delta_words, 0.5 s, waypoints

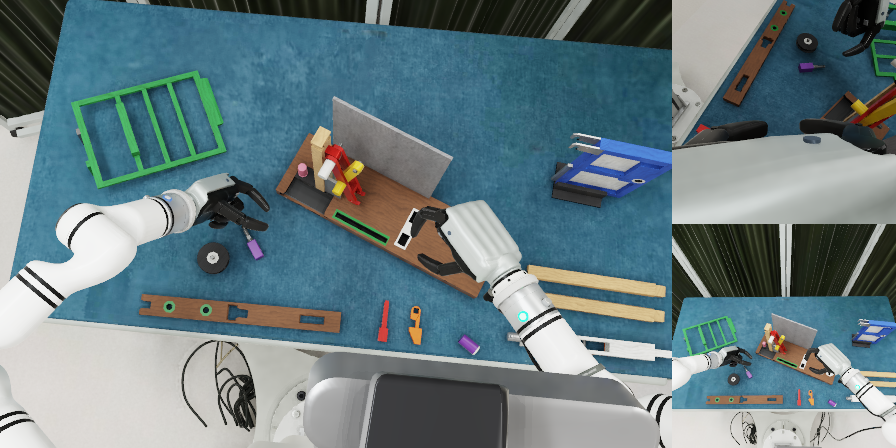R 116 877 157, -73 68 -6, -27 -20 94, 24, tips -9 78 132, -8 126 138, -15 90 84, -33 89 79, -52 94 76. L -116 976 221, 88 36 -31, -6 73 68, 52, tips -7 57 137, -6 129 144, 6 84 87, 23 85 82, 42 91 79. Camera 1118, 0 98 21, 100 0 0

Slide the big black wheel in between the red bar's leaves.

R left 3 down 54 near 52 tipaway 9 tipleft 8 open 6t500500500i500500500m500500500r500500500 L left 14 down 3 away 1 tipaway 8 cw 10 tipleft 1 open 15t500497500i500503500
